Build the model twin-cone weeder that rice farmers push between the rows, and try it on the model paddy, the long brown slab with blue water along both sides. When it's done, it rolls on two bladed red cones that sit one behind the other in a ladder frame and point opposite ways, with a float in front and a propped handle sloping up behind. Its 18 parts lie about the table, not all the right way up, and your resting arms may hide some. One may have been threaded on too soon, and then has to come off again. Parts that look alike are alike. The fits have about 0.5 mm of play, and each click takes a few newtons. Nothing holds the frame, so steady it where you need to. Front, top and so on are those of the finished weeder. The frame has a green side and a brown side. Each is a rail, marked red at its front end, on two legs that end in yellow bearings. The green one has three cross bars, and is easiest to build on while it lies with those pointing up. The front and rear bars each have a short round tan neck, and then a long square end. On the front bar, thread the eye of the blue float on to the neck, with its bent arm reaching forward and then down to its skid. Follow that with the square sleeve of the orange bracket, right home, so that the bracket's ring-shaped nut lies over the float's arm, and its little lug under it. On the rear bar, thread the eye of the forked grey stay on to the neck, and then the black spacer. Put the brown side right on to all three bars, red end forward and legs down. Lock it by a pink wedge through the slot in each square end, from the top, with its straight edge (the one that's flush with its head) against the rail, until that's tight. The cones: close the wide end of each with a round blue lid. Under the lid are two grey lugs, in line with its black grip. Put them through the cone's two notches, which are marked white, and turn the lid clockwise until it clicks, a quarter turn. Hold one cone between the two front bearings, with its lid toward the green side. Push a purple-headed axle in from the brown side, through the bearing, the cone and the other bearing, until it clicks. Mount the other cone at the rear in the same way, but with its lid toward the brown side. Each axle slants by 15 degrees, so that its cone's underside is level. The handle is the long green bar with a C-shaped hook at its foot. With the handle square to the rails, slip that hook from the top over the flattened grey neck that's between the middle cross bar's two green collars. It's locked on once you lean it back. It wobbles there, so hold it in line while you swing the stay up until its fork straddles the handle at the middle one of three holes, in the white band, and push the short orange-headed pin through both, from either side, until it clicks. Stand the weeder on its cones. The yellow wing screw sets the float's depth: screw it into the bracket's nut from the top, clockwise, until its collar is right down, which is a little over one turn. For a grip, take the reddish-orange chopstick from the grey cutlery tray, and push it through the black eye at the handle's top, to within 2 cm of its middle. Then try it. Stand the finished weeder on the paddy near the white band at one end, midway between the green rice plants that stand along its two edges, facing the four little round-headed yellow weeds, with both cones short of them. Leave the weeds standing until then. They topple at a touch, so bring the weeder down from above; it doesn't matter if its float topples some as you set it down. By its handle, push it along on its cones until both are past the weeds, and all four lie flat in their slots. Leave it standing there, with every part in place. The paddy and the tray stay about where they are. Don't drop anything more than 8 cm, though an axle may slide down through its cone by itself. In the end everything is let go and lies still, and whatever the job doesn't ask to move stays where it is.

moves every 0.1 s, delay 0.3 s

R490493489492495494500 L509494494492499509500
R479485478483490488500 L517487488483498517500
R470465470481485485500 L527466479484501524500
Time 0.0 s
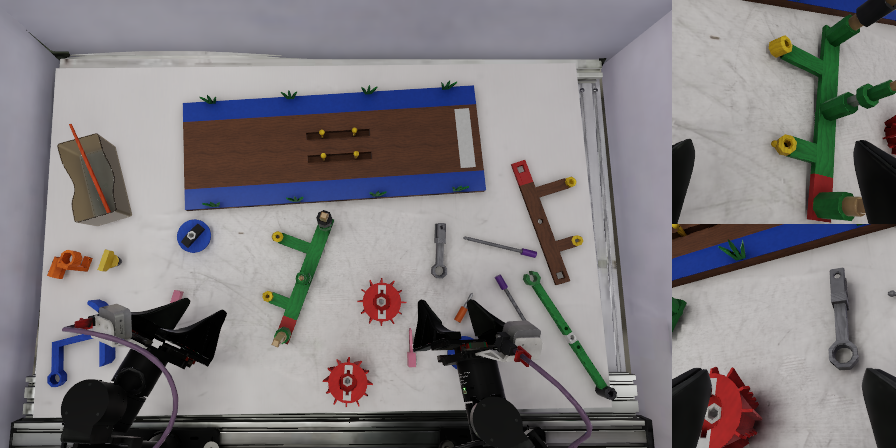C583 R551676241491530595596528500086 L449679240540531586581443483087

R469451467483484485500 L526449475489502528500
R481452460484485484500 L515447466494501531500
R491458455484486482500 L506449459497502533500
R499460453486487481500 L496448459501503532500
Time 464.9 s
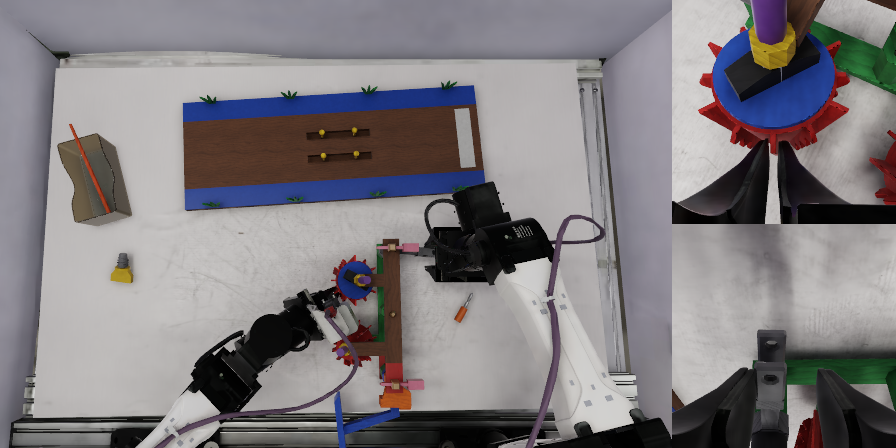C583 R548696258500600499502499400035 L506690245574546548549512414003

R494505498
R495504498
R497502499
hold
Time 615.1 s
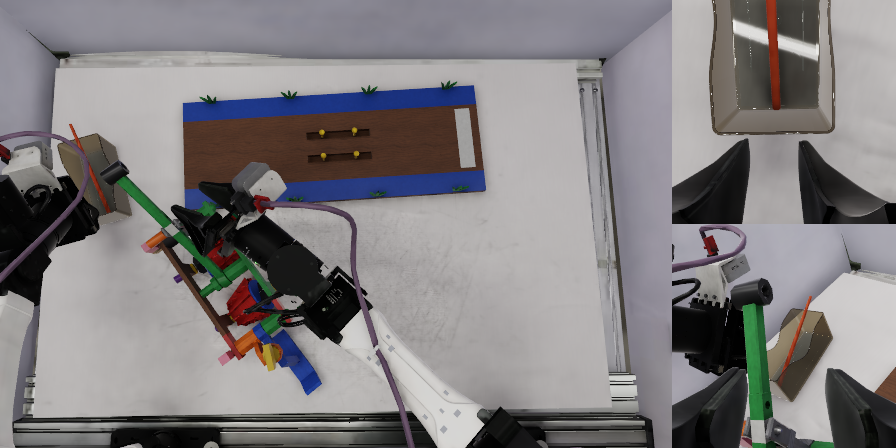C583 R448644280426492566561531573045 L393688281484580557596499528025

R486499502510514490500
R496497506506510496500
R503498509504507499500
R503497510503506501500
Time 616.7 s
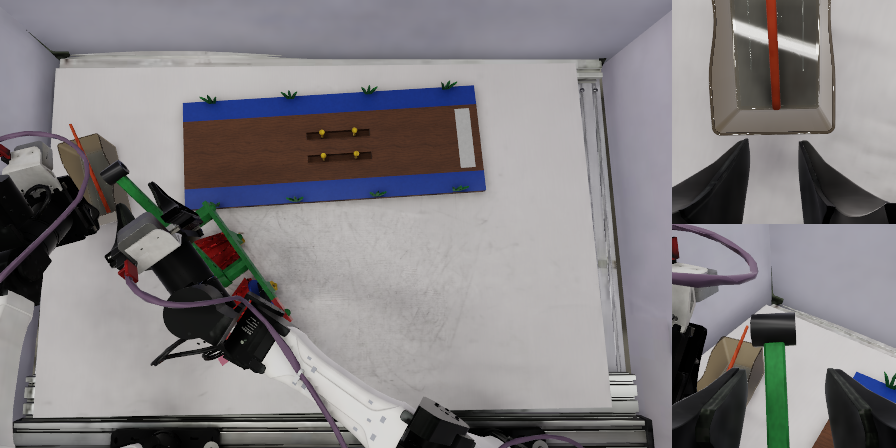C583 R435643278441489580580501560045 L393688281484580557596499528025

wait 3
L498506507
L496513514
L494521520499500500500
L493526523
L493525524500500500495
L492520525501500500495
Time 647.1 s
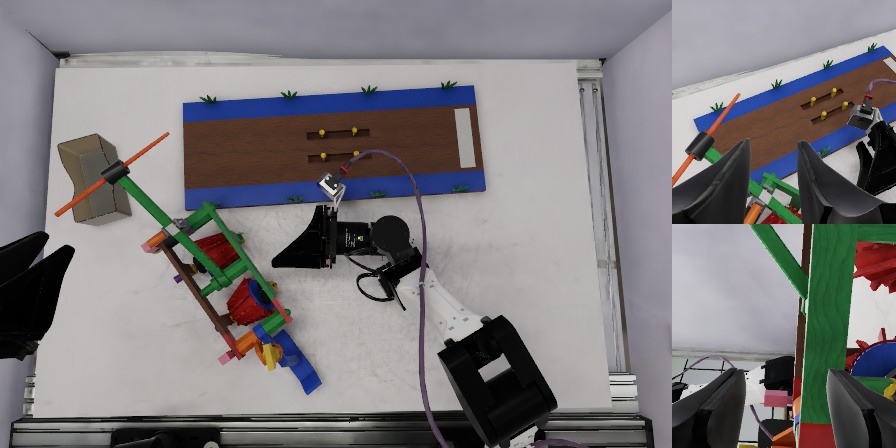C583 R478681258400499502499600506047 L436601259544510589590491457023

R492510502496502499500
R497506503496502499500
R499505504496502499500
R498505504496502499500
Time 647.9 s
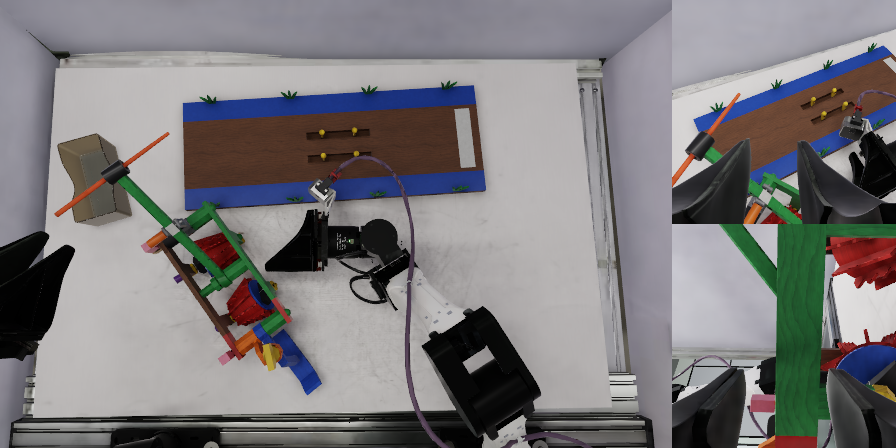C583 R475685257400499500499600503047 L436601259544510589590491457023

R500504500
R500503499
R500502499
R500502498
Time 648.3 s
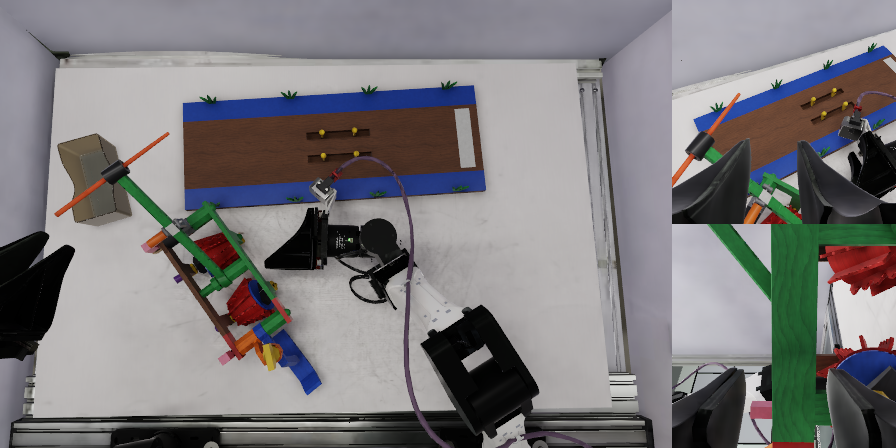C583 R474686258400500502500600501047 L436601259544510589590491457023

R500502498
R500502499
R500502499
R500502499
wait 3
R494502500500501499500
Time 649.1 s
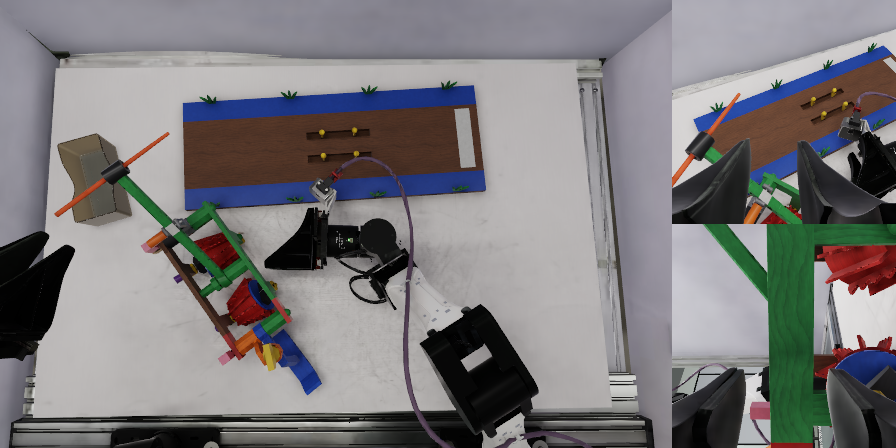C583 R474687258400500502500600500047 L436601259544510589590491457023

R488503501501502498500
R482502502501502497500
R480500503502502498500
R485497506503502499500
R488497507504502500500
R490497507503502500500
R490497507504501500500
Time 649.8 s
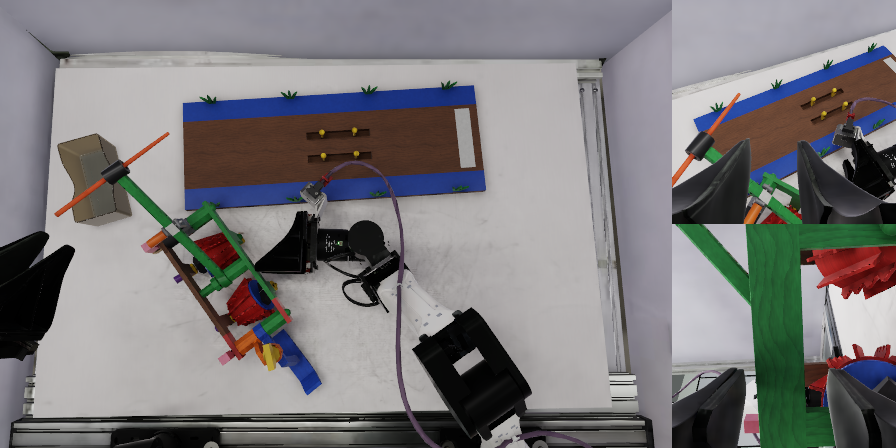C583 R469688256400503502503600498047 L436601259544511589590491457023

R491496505504501501500
R491494504504500501500
R491494504504500501500
R490494504504500501500
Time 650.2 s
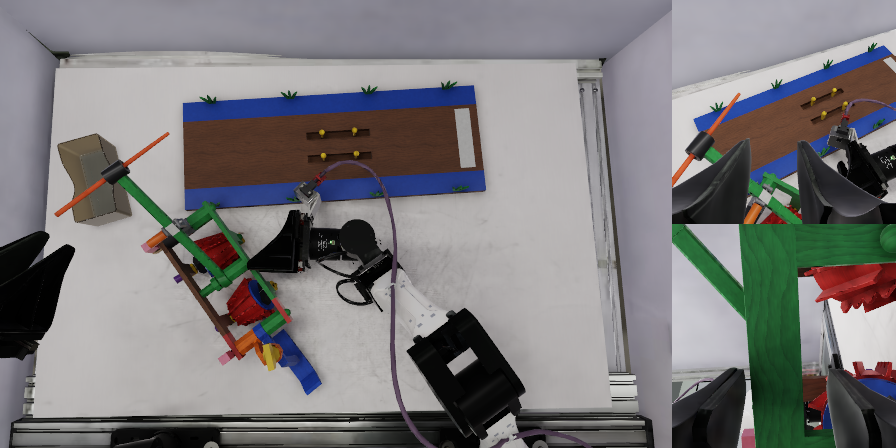C583 R466689257400504503503600498047 L436601259544511589590491457023

R491493504504500502500
R494494503504501501500
R496495504504501501500
R498494504504501501500
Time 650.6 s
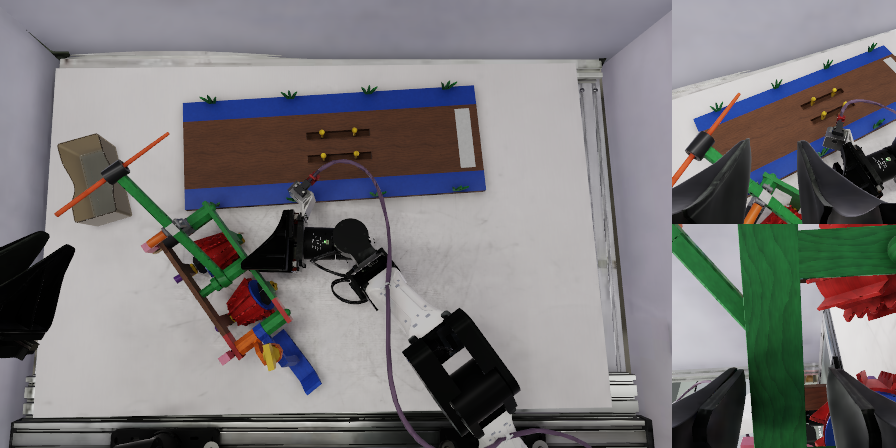C583 R464688257400503502503600498047 L436601259544511589590491457023

R499494504504501501500
R499494504504501502500
R499494504504501502500
R499494504504500502500
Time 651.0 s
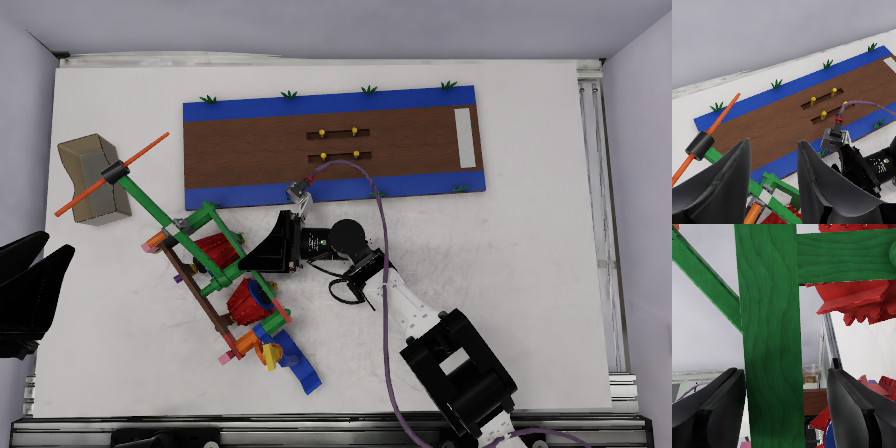C583 R463689257400504503504600498047 L436601259544511589590491457023

R499494503504500501500
R500496502503500501500
R501498500
hold
hold
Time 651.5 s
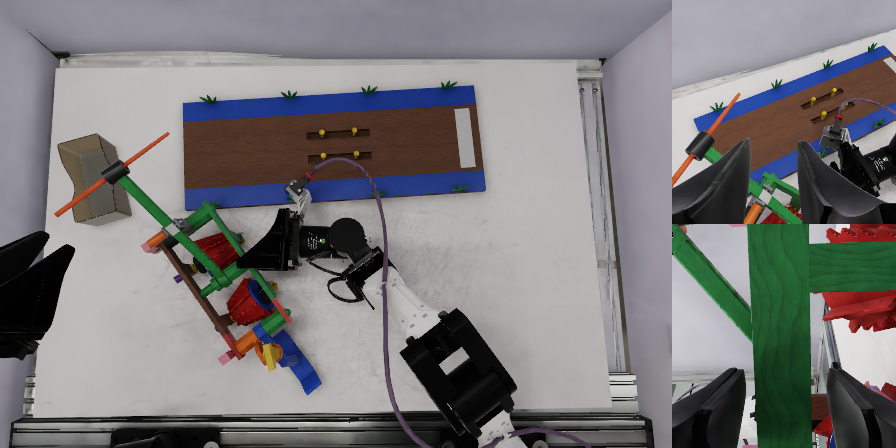C583 R463688258400503503503600501047 L436601259544511589590491457023

R501499500500500500460
R501499500500500500460
R501499500500500500463
R501500499500500500473
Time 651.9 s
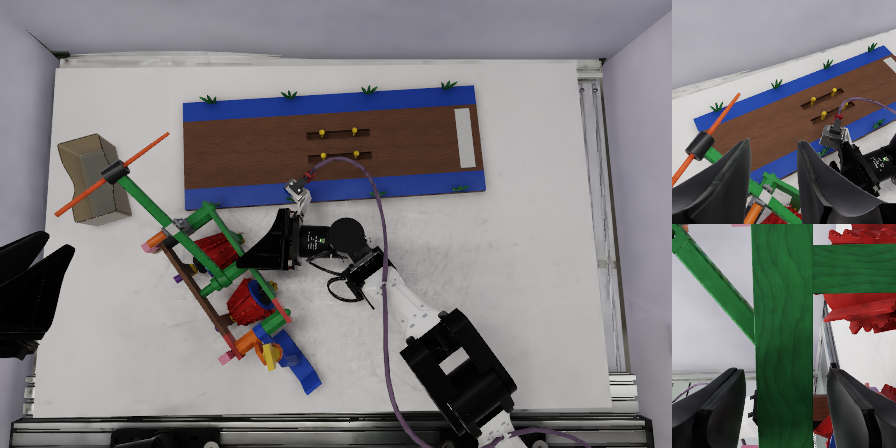C583 R463688258400502503502600501037 L436601259544511589590491457023

R501500500500500500473
R501500500500500500472
hold
hold
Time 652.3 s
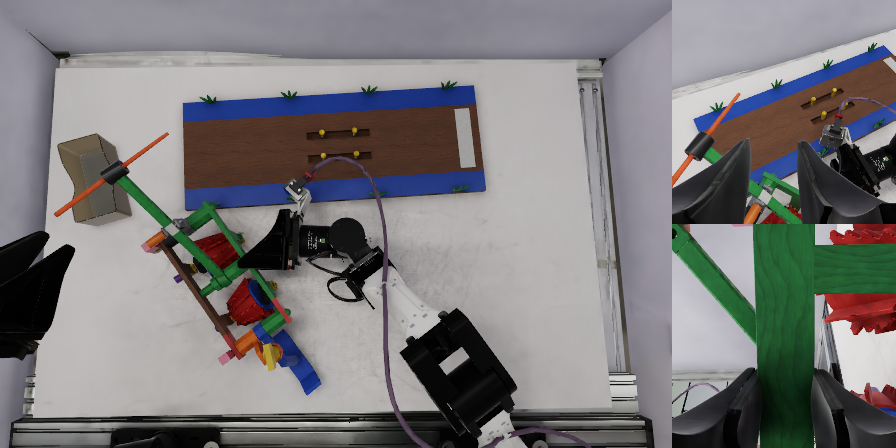C583 R463687258400502503502600501028 L436601259544511589590491457023

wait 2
R500493499499500500490
R500487499498500499490
R500479499
R501471499
R501464499499500500490
R501457499500500501490
R500458499
R500460499502500503490
R500461499503500504490
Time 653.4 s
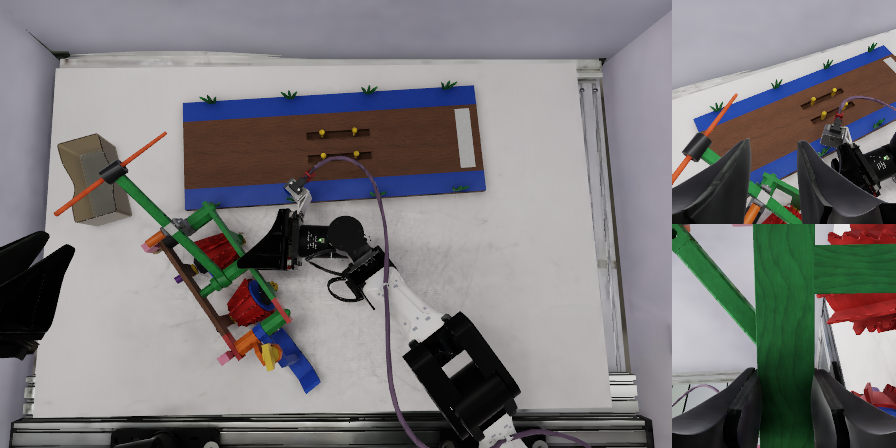C583 R463687258400505503505600499028 L436601259544511589590491457023

R500461500504500505490
R500461500504500505490
R500461500504500505490
R500462500504500505490
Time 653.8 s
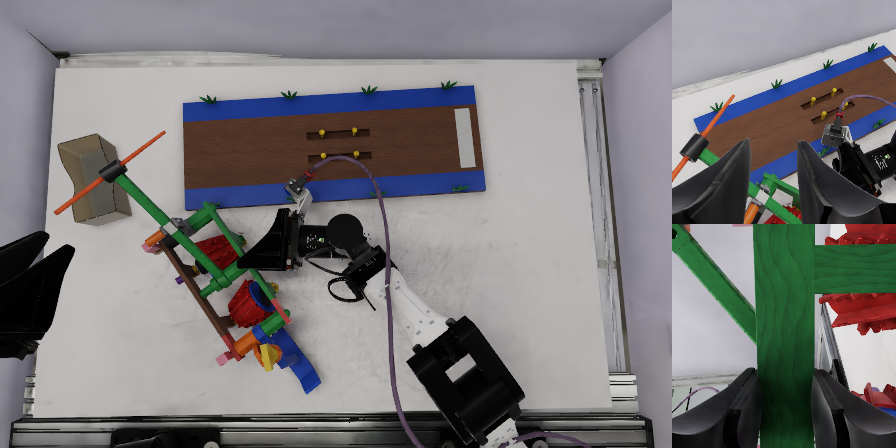C583 R463686258400507503507600498028 L436601259544511589590491457023

R500465500505500506490
R500471500504499505490
R500482500502499504490
R499493500
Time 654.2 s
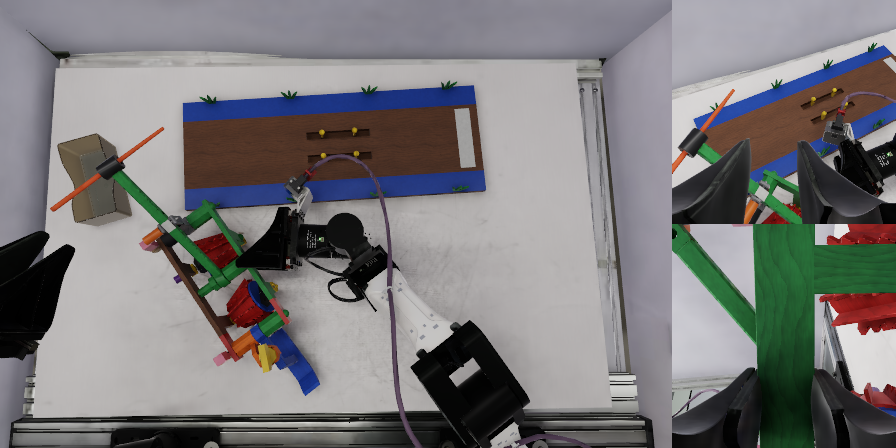C583 R463681258400506504506600499028 L436601259544511589590491457023

hold
hold
hold
R499502501
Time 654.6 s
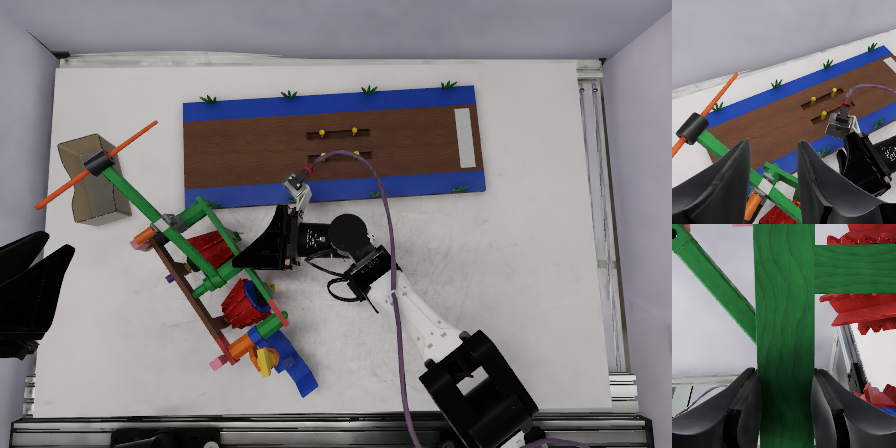C583 R463677258400503504503600500028 L436601259544511589590491457023

R499503502
R499504502
R499506502
R500507501
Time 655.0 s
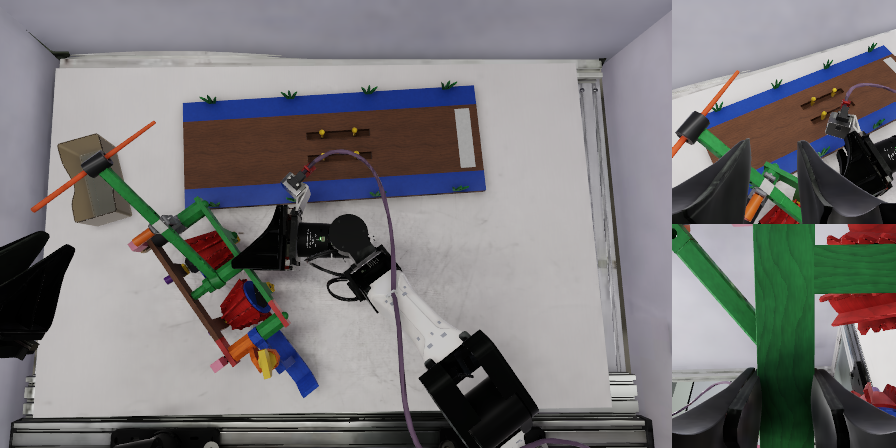C583 R463675258400502503502600501028 L436601259544511589590491457023

R500508501
R500508501
R500508501
R500508501
R500508501
R500507501
R500505500
R500502500
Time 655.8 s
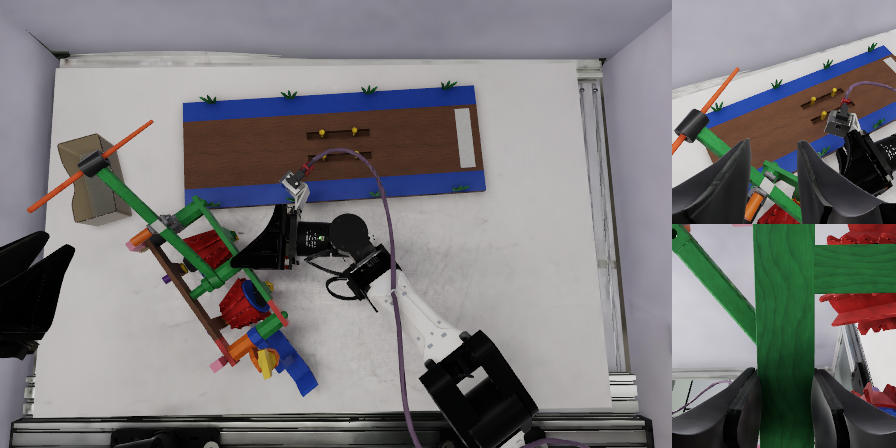C583 R463675258400502503502600502028 L436601259544511589590491457023

hold
hold
R504492502500502500490
R508483505500504501490
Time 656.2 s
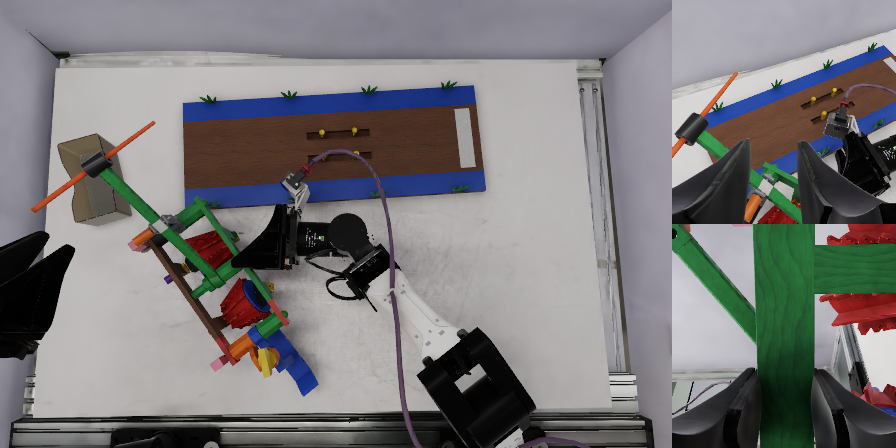C583 R463676258400502503502600501028 L436601259544511589590491457023

R511475505500506501490
R515468505500507502490
R522463507500511502490
R528457508501513503490
R533456509502516503490
R536457510502518503490
R541464511502522503490
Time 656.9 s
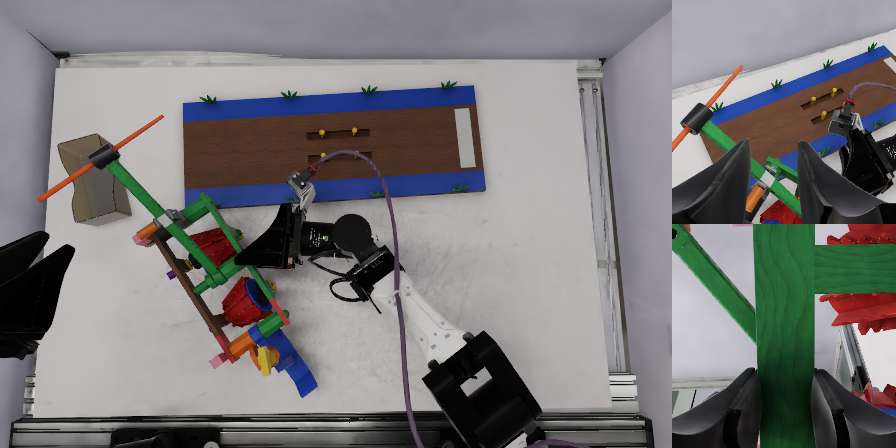C583 R466674259400503509503600499028 L436601259544511589590491457023

R546469512502525503490
R551475514503527503490
R553476515504529503490
R540474513506522504490
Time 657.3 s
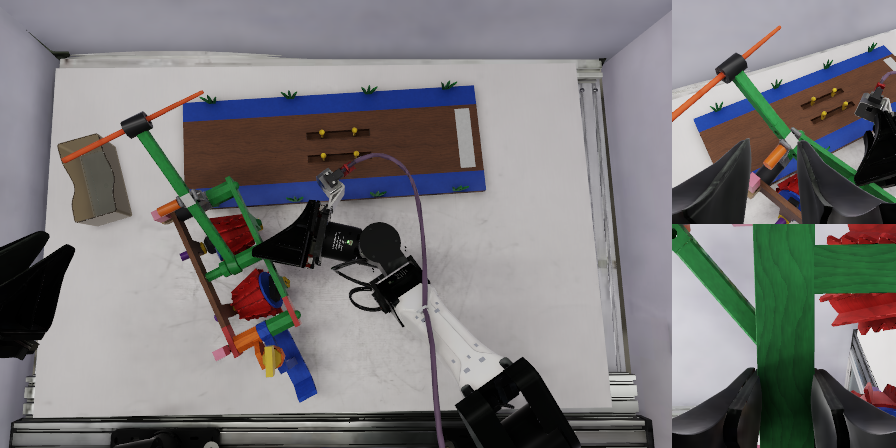C583 R476668262404503526503600498028 L436601259544511589590491457023

R540473512507522504490
R542471512508523505490
R549474511507526504490
R555473513507529504490
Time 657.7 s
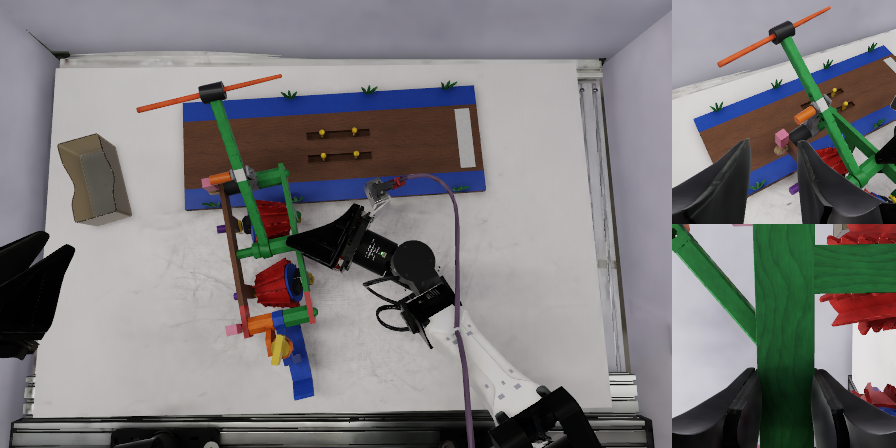C583 R488669267412507548505600495028 L436601259544511589590491457023

R542469513508523505490
R541469513509523505490
R541470512509524505490
R546473511509527505490
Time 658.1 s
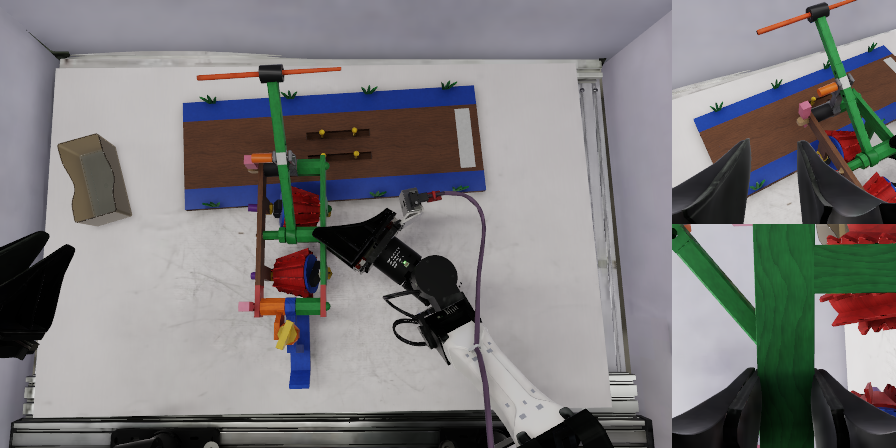C583 R499670270423509564506600493028 L436601259544511589590491457023

R550472513509529504490
R552469517510531505490
R552466518511532505490
R550467517511532505490
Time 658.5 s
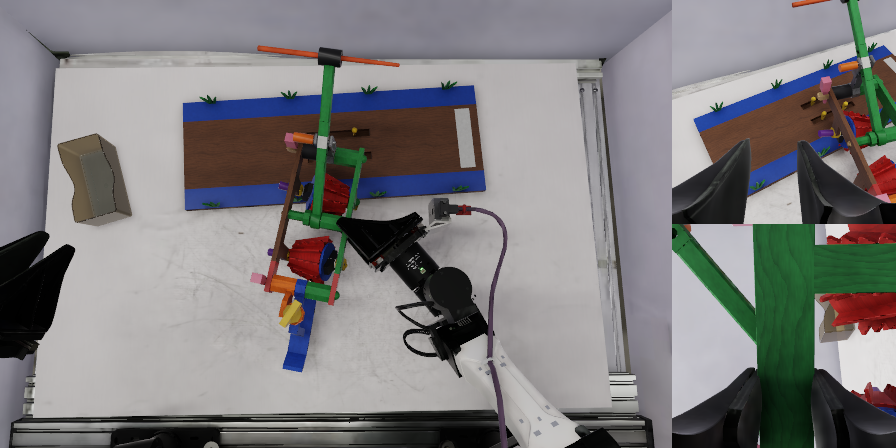C583 R510671274441511580507599491028 L436601259544511589590491457023

R548467516511531505490
R547467517511531505490
R546466517511532505490
R545467518511532505490
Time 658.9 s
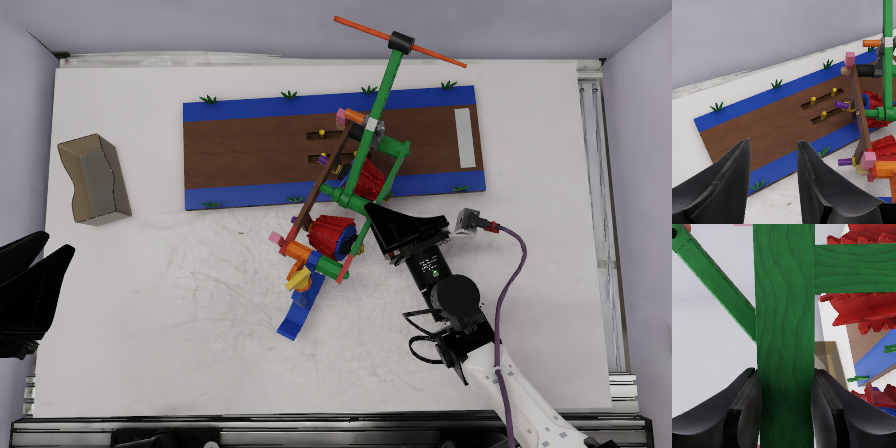C583 R520671279462511592507599491028 L436601259544511589590491457023

R543467520511532505490
R541467523511532505490
R537468526511532505490
R534474527509531504490
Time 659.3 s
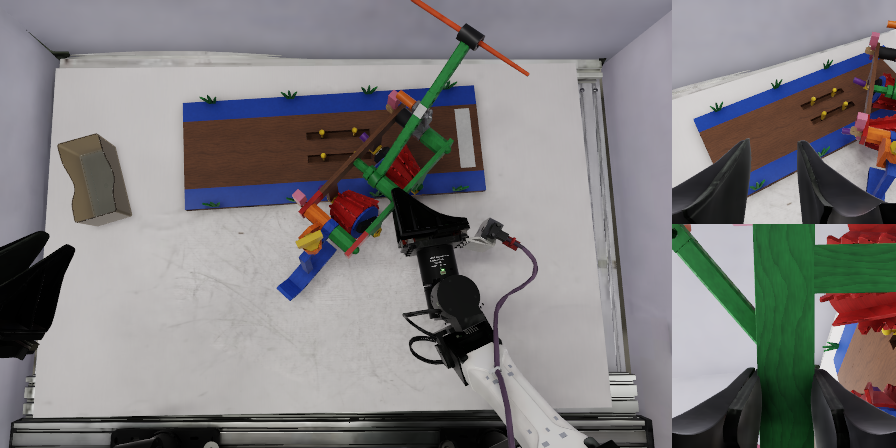C583 R533671285492511599507599490028 L436601259544511589590491457023

R533480525507531504490
R534483525506531503490
R535484526506532503490
R527486517506524503490
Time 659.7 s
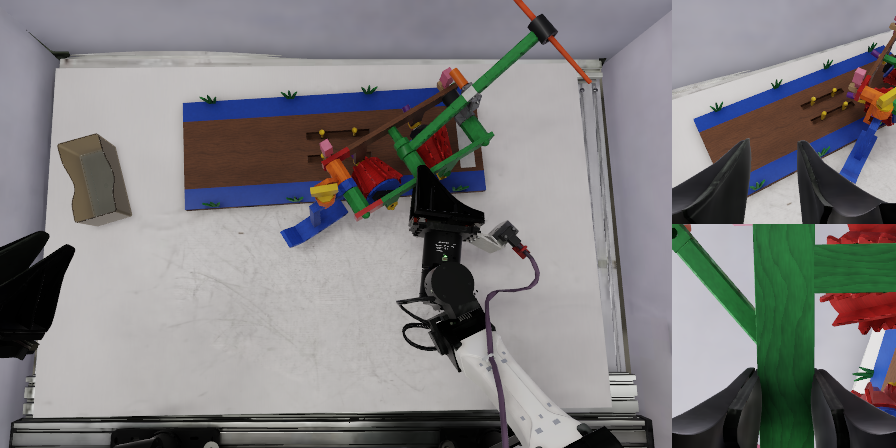C583 R541667294519506598505600493028 L436601259544511589590491457023

R524487516506522503490
R521489514506519503490
R518488515506518503490
R514492514506514503490
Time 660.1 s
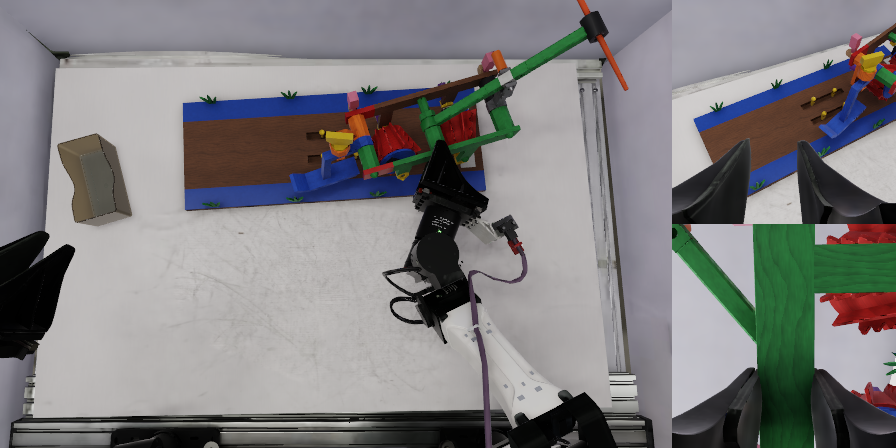C583 R548666302541504591504600494028 L436601259544511589590491457023

R511496509506511503490
R509498507505509503490
R506498504505506503490
R505496501506505503490
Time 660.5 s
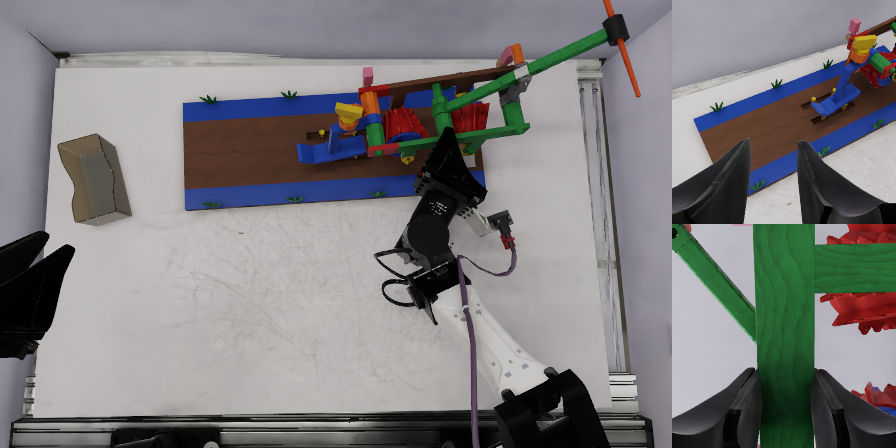C583 R550666307552502586503600495028 L436601259544511589590491457023

R505493500506504503490
R504492499507503503490
R505494499507503503490
R504492499506503503490
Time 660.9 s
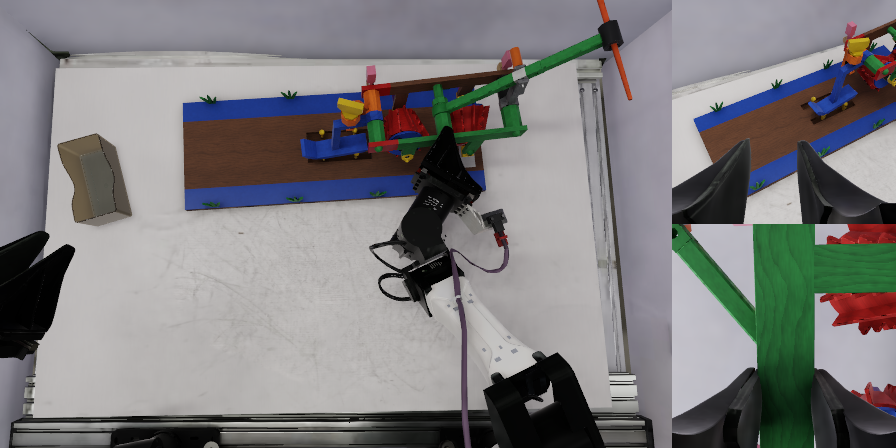C583 R551670308554504584504600493028 L436601259544511589590491457023

R504491499506503503490
R504491498505503503490
R504490498505503503490
R504490498505502503490
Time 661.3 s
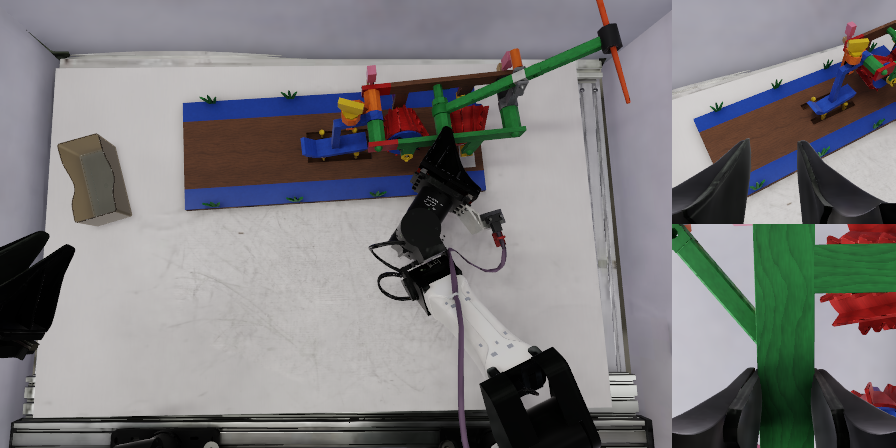C583 R551671308554503584504600494028 L436601259544511589590491457023

R504490499505502503490
R504490499505502503490
R503491499505502502490
R502493499503501501490
R501496499
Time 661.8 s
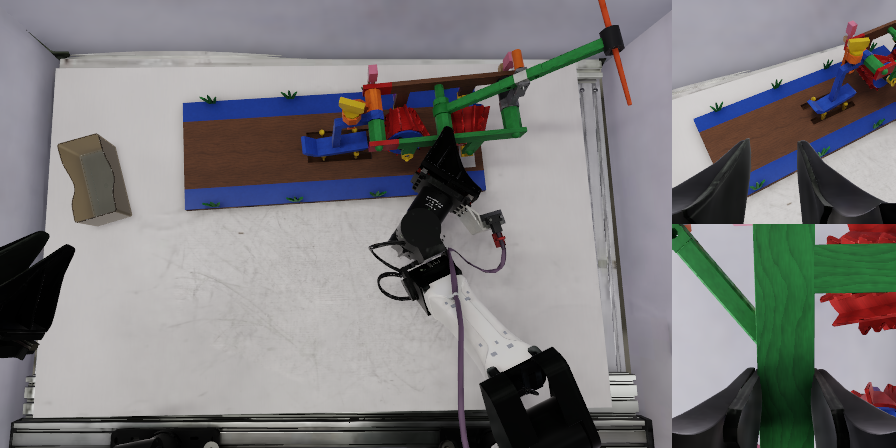C583 R551671308555502583503600496028 L436601259544511589590491457023

hold
hold
hold
hold
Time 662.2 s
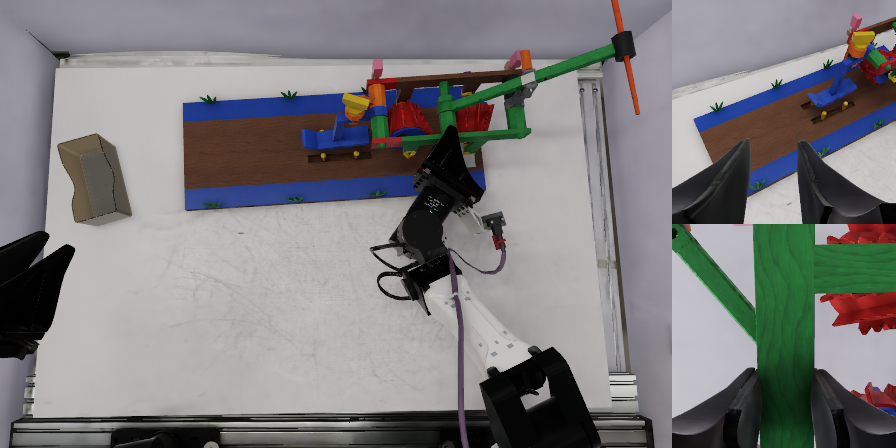C583 R552669308556500583501600499028 L436601259544511589590491457023

R498506500500500500490
R496512500
R496518500
R497525501
R499528501
R499528500
R499524499
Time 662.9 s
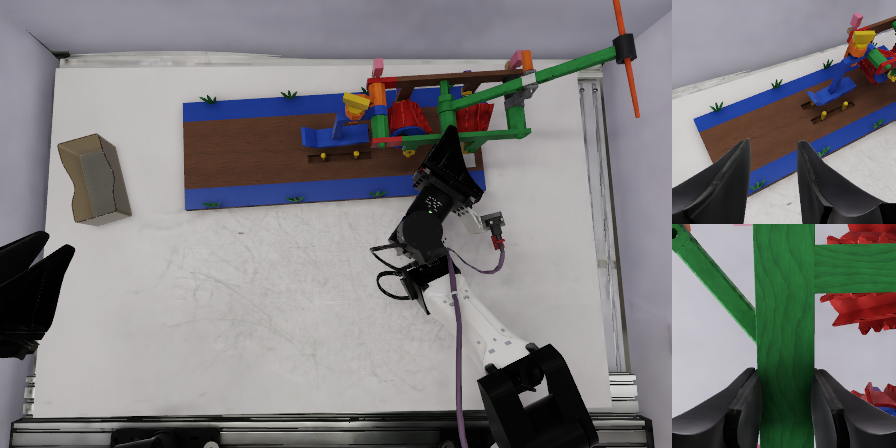C583 R552670308557499582500600501028 L436601259544511589590491457023

R499522498
R500518497
R500518497
R500519497
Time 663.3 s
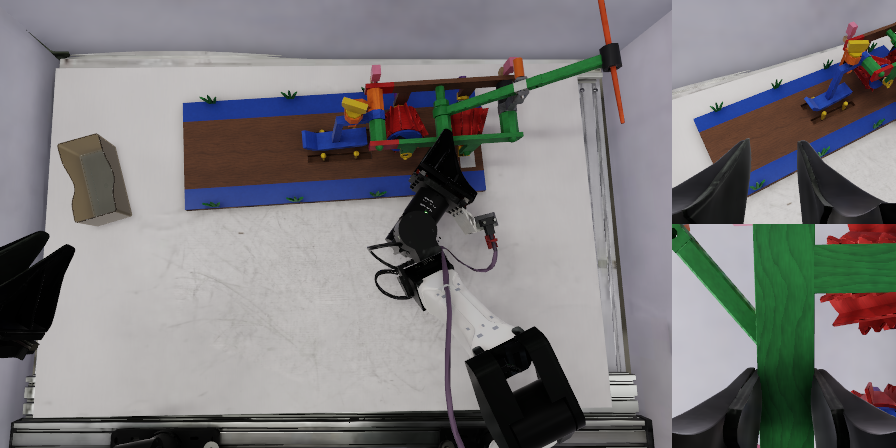C583 R551676309557500582500600501028 L436601259544511589590491457023

R500519497497500499490
R500521497496500499490
R500522497496500499490
R500523497496500499490
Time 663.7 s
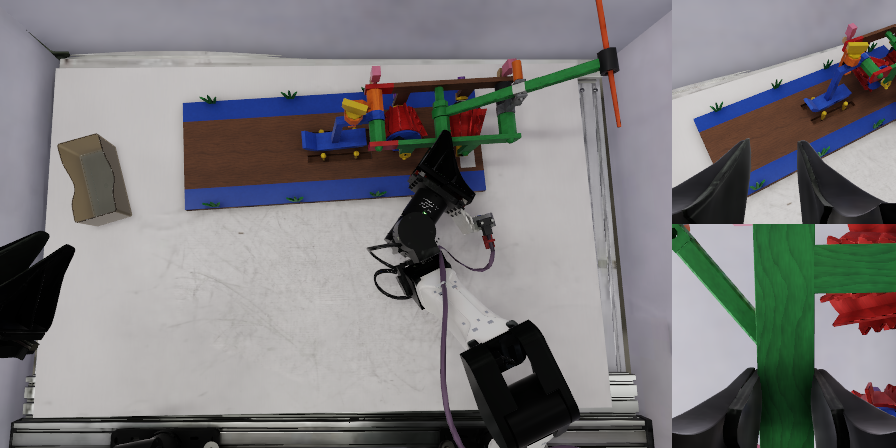C583 R551677309557499582499600502028 L436601259544511589590491457023

R500525497496500499490
R500523496496500499490
R500522496495500498490
R500521496495500498490
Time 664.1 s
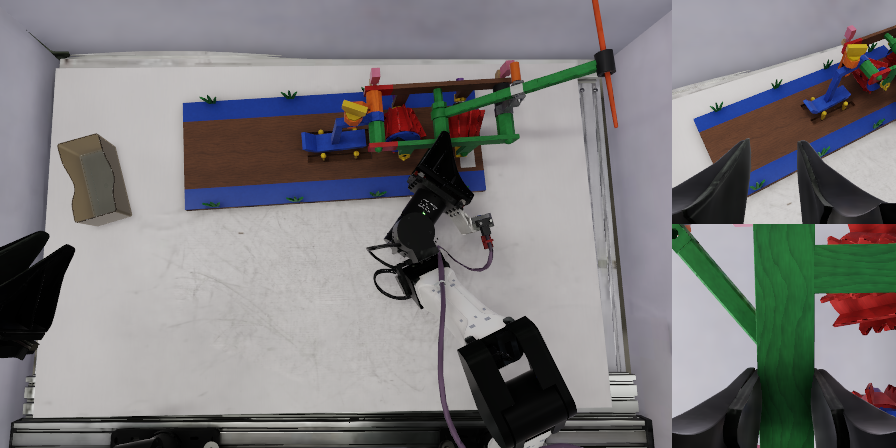C583 R551679309557499582498600503028 L436601259544511589590491457023

R500521496494500498490
R500521496494500497490
R500521496494500497490
R500520497494500497490
R500515497495500498490
R499506499
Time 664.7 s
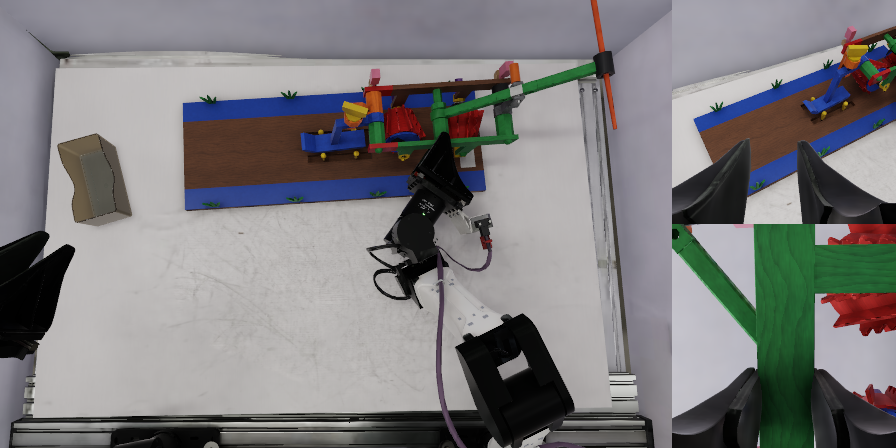C583 R551680309557499582498600502028 L436601259544511589590491457023

R498501500
R498502500
R498502500
R498502500
